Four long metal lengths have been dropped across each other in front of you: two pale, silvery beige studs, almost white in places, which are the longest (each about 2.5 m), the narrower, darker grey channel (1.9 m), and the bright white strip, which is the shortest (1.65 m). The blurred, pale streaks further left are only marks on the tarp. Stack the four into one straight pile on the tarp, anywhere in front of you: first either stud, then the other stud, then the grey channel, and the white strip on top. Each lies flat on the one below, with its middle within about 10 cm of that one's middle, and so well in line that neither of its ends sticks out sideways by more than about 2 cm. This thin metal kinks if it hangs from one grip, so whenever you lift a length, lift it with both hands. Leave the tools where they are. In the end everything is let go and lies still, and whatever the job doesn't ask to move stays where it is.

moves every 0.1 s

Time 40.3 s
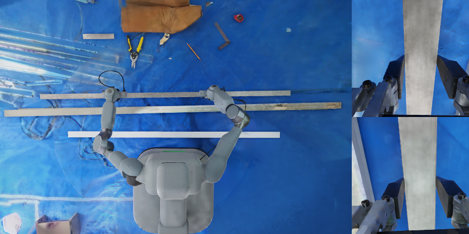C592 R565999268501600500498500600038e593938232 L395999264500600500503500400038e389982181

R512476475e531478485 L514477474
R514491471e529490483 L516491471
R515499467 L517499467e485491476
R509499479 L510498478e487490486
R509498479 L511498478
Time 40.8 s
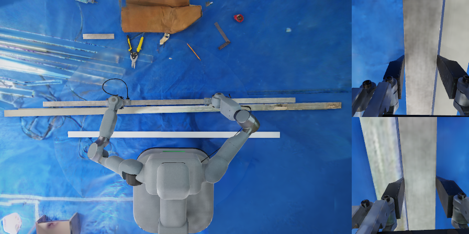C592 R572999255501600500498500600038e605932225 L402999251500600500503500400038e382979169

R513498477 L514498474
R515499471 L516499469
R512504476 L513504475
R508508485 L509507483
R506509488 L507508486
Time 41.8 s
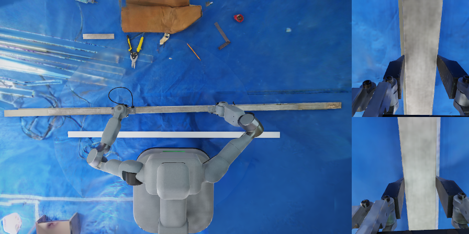C592 R580999242501600500498501600038e610934220 L409999237500600500503500400038e380979161

R498505502 L498506500
R498505503 L498505501
R497506503 L498506501
R497505503 L498505502
R497502503 L498503502
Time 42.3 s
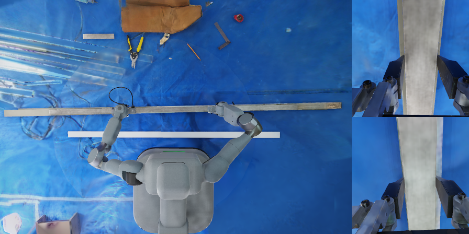C592 R580999242501600500498500600038e609936220 L409999237500600500502500400038e381980161

R497500503 L498502501
R497499502e503502497 L498501500
R497499502e503502497 L498501500
R497499502 L498501500
R498499501 L498501500
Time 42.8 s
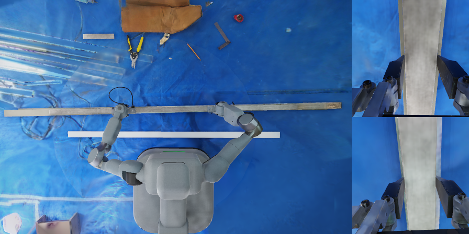C592 R580999242501600500498500600038e609937220 L409999238500600500502500400038e381980161

R498499501 L498501500
R498499501 L498501500
R498500501500499501538 L498501500500499500539
R498500500500499501538 L499501499500499500539
R501500500500499500534 L499501499499500501535
R507502497500500498515 L497501499499500501516
R506502497 L498500500
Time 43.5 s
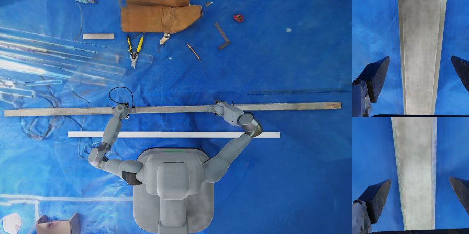C592 R578999243499600501497499600074e610937220 L410999237500600500503500400075e382980161

R504502497 L498500500
R503501498
R502501499
R501493500 L499492500
R501485500 L499484500
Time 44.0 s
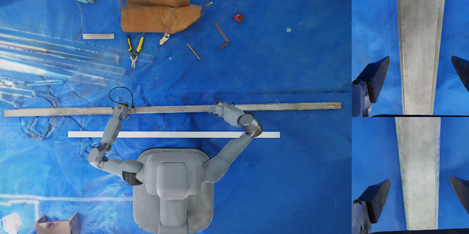C592 R579999242500600500497500600074e611935219 L409999237500600499503499400076e381979161

R500474495 L500474496
R499469490 L502470490
R499478476 L503479479
R499489467 L504489470
R500495466 L504497469
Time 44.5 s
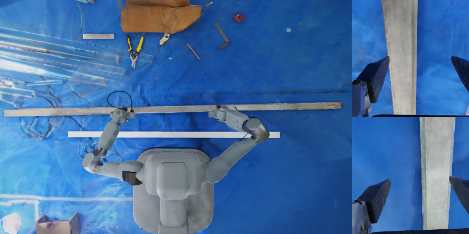C592 R580999233500600500497500600074e617928213 L409999229500600499503499400076e375972154

R499497467 L504498470
R499498467500501501500 L503499469501501500500
R500500464 L503500467
R501502462 L503501466
R500503462 L503502466499501500500
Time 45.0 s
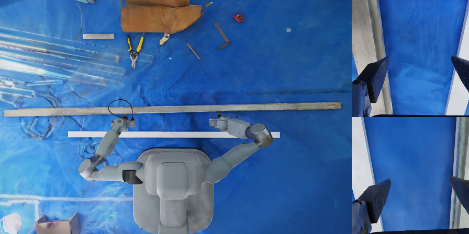C592 R581999217500600501498499600074e622928207 L410999214500600500502500400076e371965146

R500503462 L503503467e499492479
R500507464 L504508469e501496478
R500511466499501500500 L504512469500501499500
R501512467 L503512470
R500507478 L502507480
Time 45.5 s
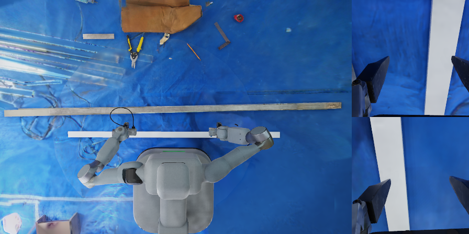C592 R581999202500600500499500600074e625932202 L411999200500600499501499400076e370962137

R501506483 L501506486
R501507485 L501506488e504502488
R501507484 L501507485e505503486
R501506487 L502506486
R500505491e495504506 L501505490
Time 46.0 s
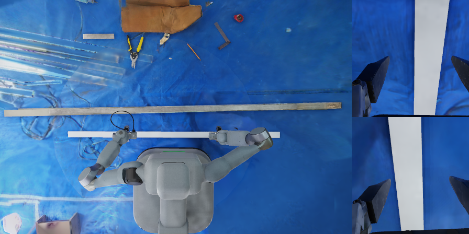C592 R582999195500600500499500600074e625935202 L411999194500600499501499400076e372962133

R500504492e494503508 L501504493
R500503493 L501504493
R501503494 L501504493
R500504493 L501504492e505503490
R500503494 L501504493e506504490
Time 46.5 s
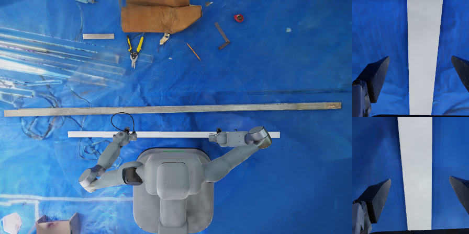C592 R582999191500600500499500600074e623937203 L411999191500600500501500400076e372962131

R499502497 L501502495
Re496500506
Re496500506
R500499502
hold
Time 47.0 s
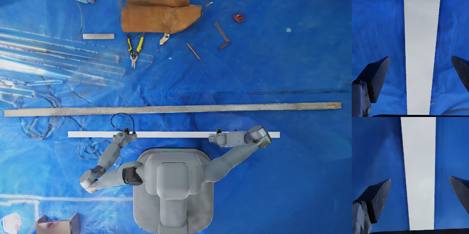C592 R582999191500600500499500600074e623937204 L411999191500600500501500400076e373963130

hold
hold
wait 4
R499504500 L500504500
R499507500 L500507499
R500509500 L500509500
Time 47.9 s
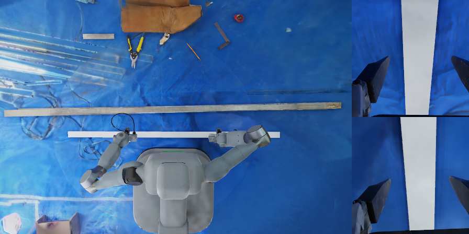C592 R582999190500600500499500600074e622938205 L412999190500600499501499400076e374964129

R500509501 L500509501
R500510501 L499509501
R500510501e492508508 L499509500
R500509501e492508508 L499510501e507508496
R501509500 L500509501e508509495
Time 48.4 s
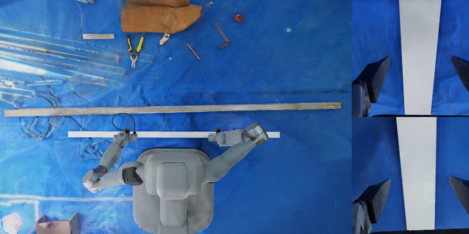C592 R581999191499600500499500600074e619942208 L412999190500600499500499400076e376967129

R502506499 L499505501
R501506500 L498505501
R499507502 L498506501
R499506501 L499506501
R500505501 L500505501
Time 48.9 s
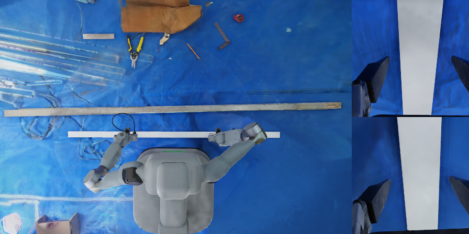C592 R582999190500600500499500600074e618944208 L411999189500600499501499400076e378969128

R500505501e494504506 L500505501
R500504502501501500460e494503506 L500504501501501500460
R501502501500500499460 L499502502501501500460
R502500500500500499460 L500500501500500500460
R501500500500500500460 L500500500500500500460
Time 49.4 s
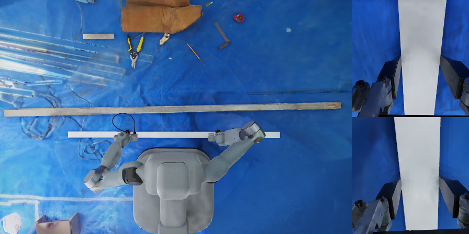C592 R581999191500600500500500600046e616945210 L411999190500600500500500400046e378970128

R501500500500500500460 L500500500500500500460
R501500500500500500460 L500500501500500500460
L500500500
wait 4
R500493500 L499494500
R500487500 L499487500
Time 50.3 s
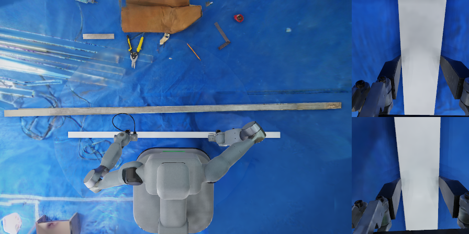C592 R582999191500600500500500600046e617943209 L412999190500600500500500400046e377968128

R499477501 L499477501
R500471501 L499470501
R499463505 L499462505
R499457508 L498456509
R498471523 L497470523
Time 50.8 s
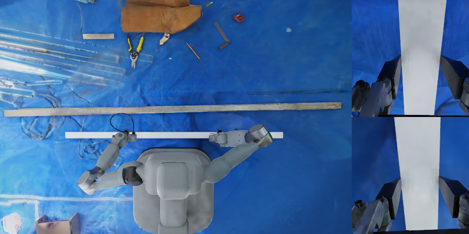C592 R582999193500600499500501600046e622930207 L412999191501600499500499400046e372960129

R498487534 L497486532e504513508
R498495542 L497494538501499501490e509522510
R499497529e491492514 L497497525
R499498529e489494514 L497498526
R499500531500499500490 L498501528
